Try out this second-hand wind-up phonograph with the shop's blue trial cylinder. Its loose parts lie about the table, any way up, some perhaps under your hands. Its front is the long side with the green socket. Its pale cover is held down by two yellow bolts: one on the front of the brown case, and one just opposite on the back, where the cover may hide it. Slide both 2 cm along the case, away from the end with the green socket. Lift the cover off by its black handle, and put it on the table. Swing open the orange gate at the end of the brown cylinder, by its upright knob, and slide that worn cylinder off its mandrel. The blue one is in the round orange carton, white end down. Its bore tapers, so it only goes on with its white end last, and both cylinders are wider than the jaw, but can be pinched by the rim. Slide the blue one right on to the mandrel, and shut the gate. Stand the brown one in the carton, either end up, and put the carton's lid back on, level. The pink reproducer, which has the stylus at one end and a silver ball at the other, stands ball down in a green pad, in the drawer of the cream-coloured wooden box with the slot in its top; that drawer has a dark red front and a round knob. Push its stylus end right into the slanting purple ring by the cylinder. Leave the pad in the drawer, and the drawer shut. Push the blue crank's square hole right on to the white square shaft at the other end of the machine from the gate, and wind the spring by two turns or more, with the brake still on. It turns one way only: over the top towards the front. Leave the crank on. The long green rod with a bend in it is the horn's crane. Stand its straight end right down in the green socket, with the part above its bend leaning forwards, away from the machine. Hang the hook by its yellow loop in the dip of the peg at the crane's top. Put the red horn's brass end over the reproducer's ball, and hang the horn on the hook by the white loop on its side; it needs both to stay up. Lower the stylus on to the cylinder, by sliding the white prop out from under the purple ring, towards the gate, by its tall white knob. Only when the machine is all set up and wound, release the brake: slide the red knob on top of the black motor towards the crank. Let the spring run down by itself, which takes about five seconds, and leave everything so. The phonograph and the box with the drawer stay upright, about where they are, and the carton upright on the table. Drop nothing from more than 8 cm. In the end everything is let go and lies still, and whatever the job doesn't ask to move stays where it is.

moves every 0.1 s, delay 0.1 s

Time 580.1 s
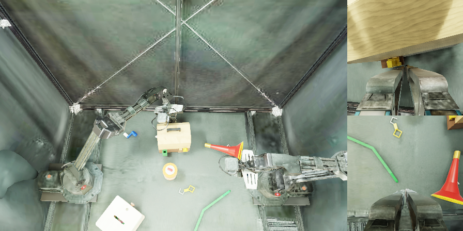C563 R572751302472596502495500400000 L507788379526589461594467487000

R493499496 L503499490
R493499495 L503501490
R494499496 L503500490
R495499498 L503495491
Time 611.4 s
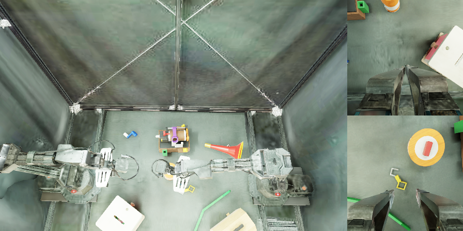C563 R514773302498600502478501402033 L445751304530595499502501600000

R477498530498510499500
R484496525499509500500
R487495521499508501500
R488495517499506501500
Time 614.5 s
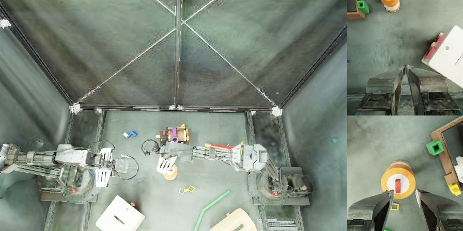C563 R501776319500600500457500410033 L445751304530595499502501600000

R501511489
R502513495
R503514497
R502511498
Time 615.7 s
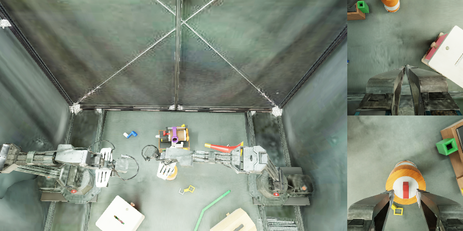C563 R501782316499600500457499410033 L445751304530595499502501600000

R503508500
R503508500
R502508500
R501507500
R501506500
R501504500
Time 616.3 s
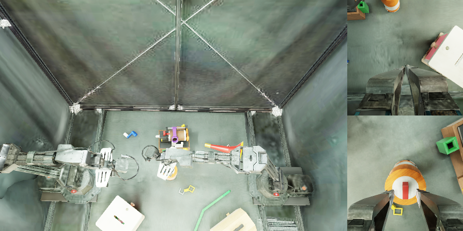C563 R501783316500600500457500410033 L445751304530595499502501600000

hold
hold
hold
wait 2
R500500500500500500467
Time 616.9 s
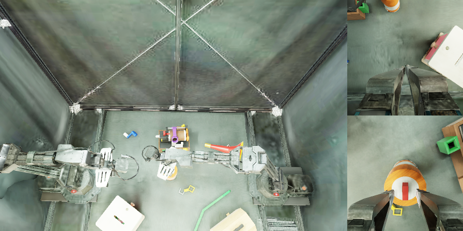C563 R501784316500600500458500409033 L445751304530595499502501600000

R500500500500501500467
R500500500500501500481
R500500500500500500492
R501500500500500500492
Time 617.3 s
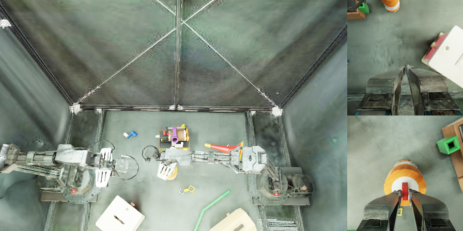C563 R501784316500600500458500409009 L445751304530595499502501600000

R500500500500500500492
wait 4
R500488500
R500474499
R498465495
R496460489
R495469475500500503492
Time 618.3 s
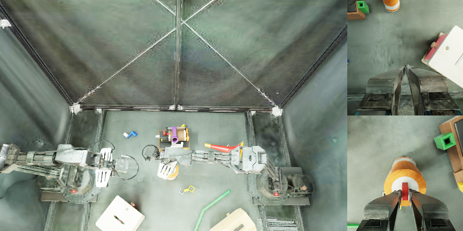C563 R503779316504600499457501410009 L445751304530595499502501600000

R493476462500500504492
R492481453500499504492
R492485452500498504492
R493491454500499504492
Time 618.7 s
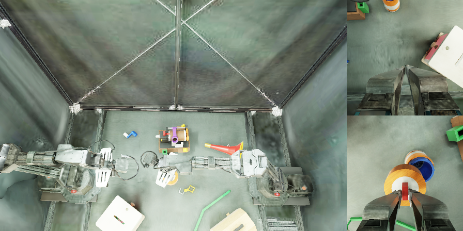C563 R502776304504600499457501410009 L445751304530595499502501600000

R493496456500499504492
R494496469500499504492
R495502469
R495509468
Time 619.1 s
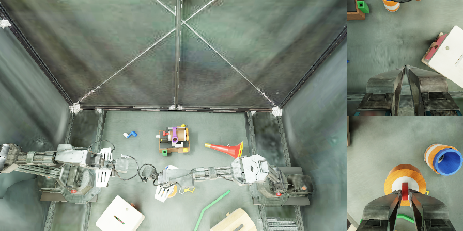C563 R500776291502600500457500410009 L445751304530595499502501600000

R496516462
R498512469
R498514470
R498517469
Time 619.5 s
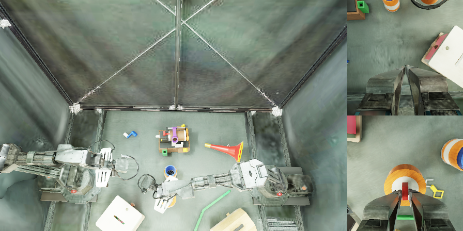C563 R499780281501600500457500410009 L445751304530595499502501600000

R498519466
R499514470
R499512474
R498511479
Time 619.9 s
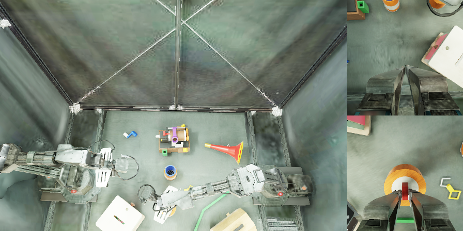C563 R499787272501600500457500410009 L445751304530595499502501600000

R498509480
R497505481
R496503484
R496501486
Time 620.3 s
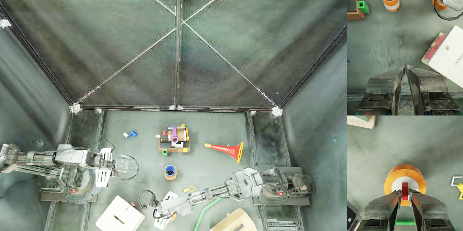C563 R499791267502600500457501410009 L445751304530595499502501600000

R496500488
R496499487
R496499487
R496499487
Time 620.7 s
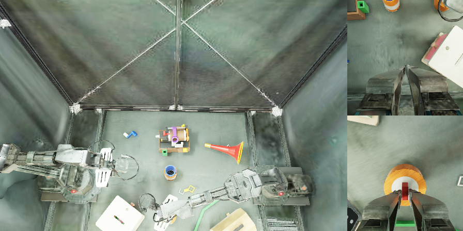C563 R499793264502600500457501410009 L445751304530595499502501600000

R496497490
R496496492
R496495494
R496496495
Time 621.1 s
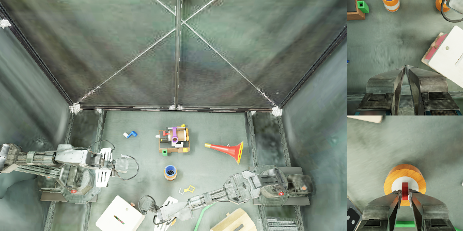C563 R499794263502600500457501410010 L445751304530595499502501600000

R496495495
R496495495
R498495495
R499497497
R499497499
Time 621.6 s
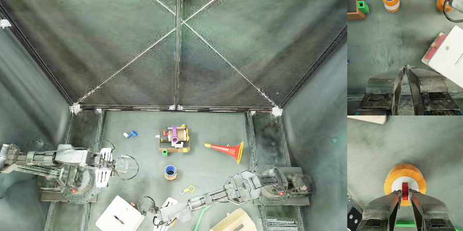C563 R499793261501600500457500410010 L445751304530595499502501600000

hold
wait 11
R500504500
R500506499
R500510500
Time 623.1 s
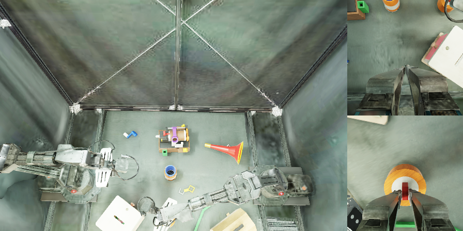C563 R498793261500600499457500410010 L445751304530595499502501600000

R502509500
R503512500
R504515500
R504517500
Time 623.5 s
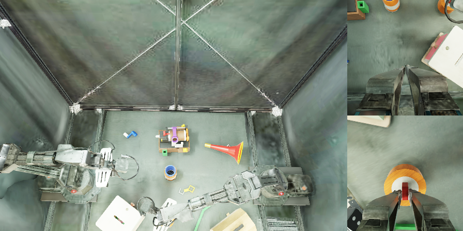C563 R497794261498600499457498410010 L445751304530595499502501600000

R505517500501500497492
R505516501501500497492
R506515501501500496492
R505514501501500497492
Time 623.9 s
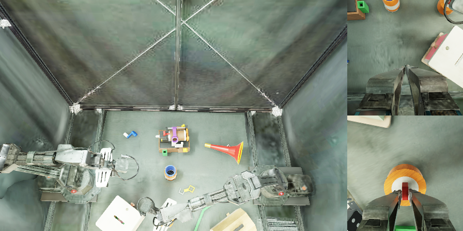C563 R497795261498600499457498410010 L445751304530595499502501600000

R505513500501500497492
R505513501501500497492
R506512501501500497492
R505509500
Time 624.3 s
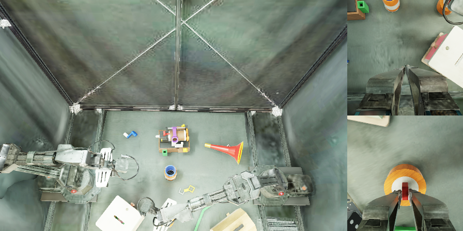C563 R497796261499600499457499410010 L445751304530595499502501600000

R503506500
R501503500
hold
hold
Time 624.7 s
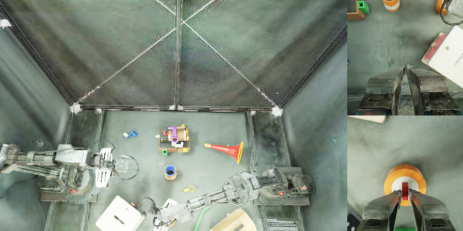C563 R498798261500600500457500410010 L445751304530595499502501600000

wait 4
R500500500500500500522
R500501501500500500522
R500501500500500500516
hold
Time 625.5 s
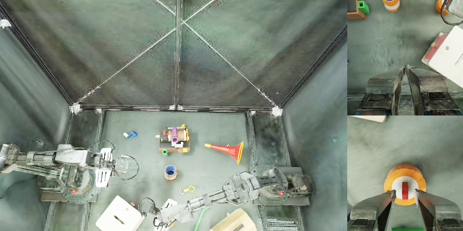C563 R498798261500600500457500409029 L445751304530595499502501600000

hold
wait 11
R500487500
R500475500
R503463502499498502500
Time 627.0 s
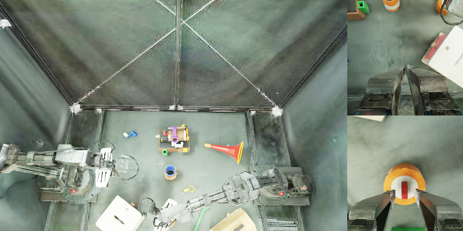C563 R499798261502600500457501409030 L445751304530595499502501600000

R505455504498496505500
R512452510498494507500
R520458515498494505500
R524464518499494504500
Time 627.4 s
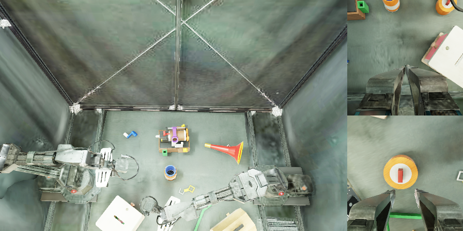C563 R503787262499600499462499407030 L445751304530595499502501600000

R526468521499494503500
R528470522500494503500
R529472522500495503500
R529473522499495504500 L512506499501503503525
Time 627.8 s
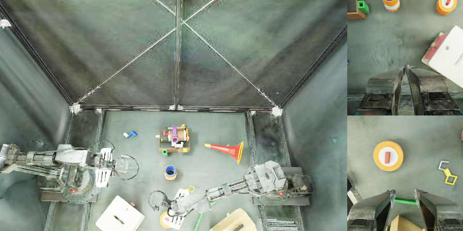C563 R513777268497600499470498405030 L445751304530595499502501600000

R530475522499495503500 L524512498501506505525
R530476522500495503500 L532514497502508506517
R530478522500495504500 L534513498502508506500
R531480521500495504500 L535513498502509506500
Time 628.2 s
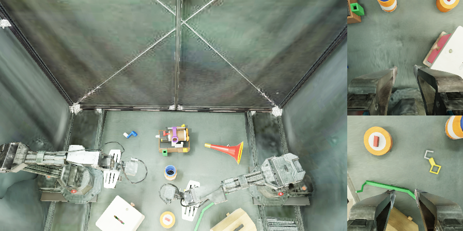C563 R524770275495600498477497403030 L452756303523597499509499600025

R531481521500495504500 L535513497501509505500
R532482522500495504500 L534513498501509505500
R533483521500495504500 L534514498501509504500
R533485521500495504500 L533514498501508504500
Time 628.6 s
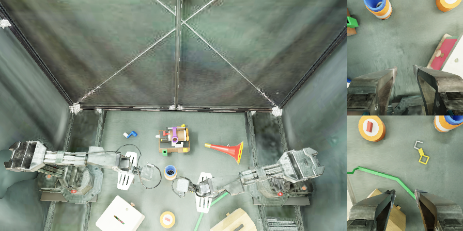C563 R535763282490599498484496401030 L463762303514599498520499598025

R533487521500496505500 L533515499501508504500
R533488520500496505500 L533515498501509504500
R531490518501496504500 L531514499501508504500
R521494512500498503500 L521508499501505502500
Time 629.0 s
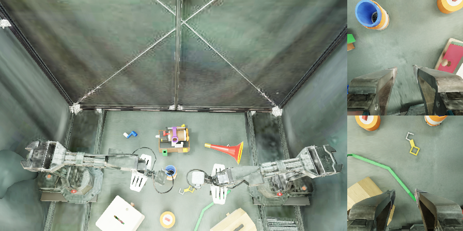C563 R547757289484599498490496401030 L474769302507600499530499595025

R518497510500498502500 L518505500501505501500
R516498510501498501500 L517504499500505501500
R515499510501499501500 L515504499500505501500
R513499508501499501500 L513502499500504500500
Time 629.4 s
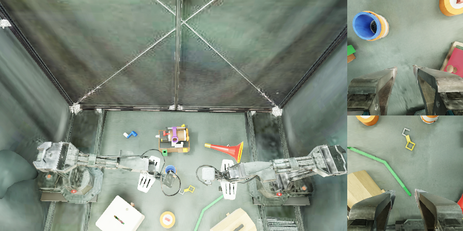C563 R554755292479598498493496400030 L480773302503600499536500593025

R510500507 L511501500500503500500
R508501506500499500500 L510499500
R507502506 L508499500500502500500
R507502505500499500500 L508499500500503500500
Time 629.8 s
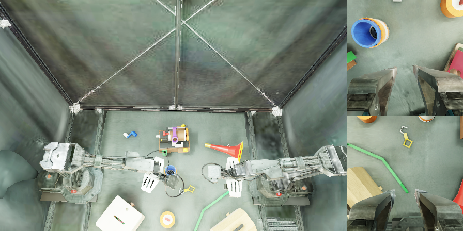C563 R558753294477597498494497400030 L483776302501600499539501592025

R506502504 L508498500
R506502504 L508498499500502499500
R503502503 L506496499
R501503502 L503495500
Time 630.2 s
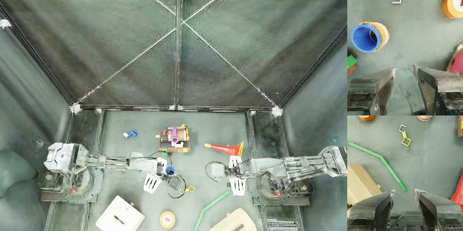C563 R561753296476597498495497400030 L485777302500600499541501591025

R499504501 L502494500
R499504501 L502494500
R499504501 L502494500
R499504501 L502494500
R499504501 L502494500
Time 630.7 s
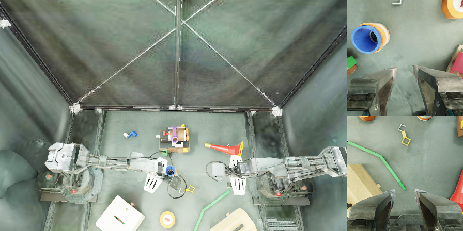C563 R561753296476597498495497400030 L485777302500600499541501591025

R499503500 L501495500
L500496500
L500497500
L500497500
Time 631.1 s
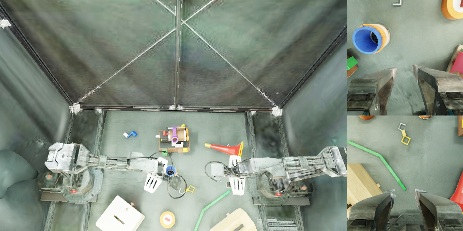C563 R561753296477597498495497400030 L485777302500600499542501591025

L500497500
hold
hold
hold
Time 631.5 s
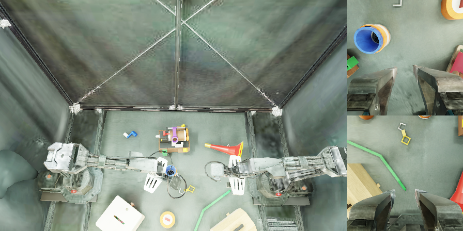C563 R561753296477597498495497400030 L485776302501600499542501591025

hold
L511505508
L522509515501499500500
L529515520
L529517519
L520514514
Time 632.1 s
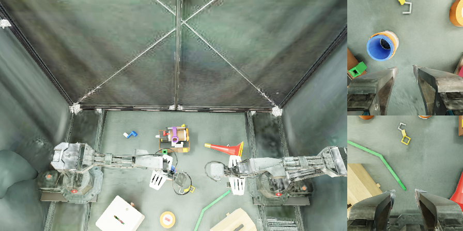C563 R561753296477597498495497400030 L493777307502600500541499591025

L515515510
L513517508
L510516506
L505516504
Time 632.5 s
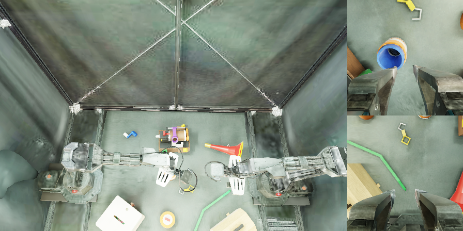C563 R561753296477597498495497400030 L498781310502600500541499591025

L503516503
L501516502
L499514502
L498515501
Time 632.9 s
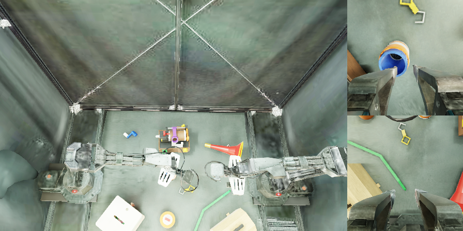C563 R561753296477597498495497400030 L500783310503600500541499591025

L497516500
L496518499
L496517499
L496514499
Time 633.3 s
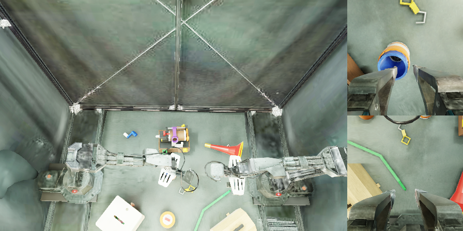C563 R561753296477597498495497400030 L500785310503600500541499591025

L496511499
L496510499
L496510499
L496510499
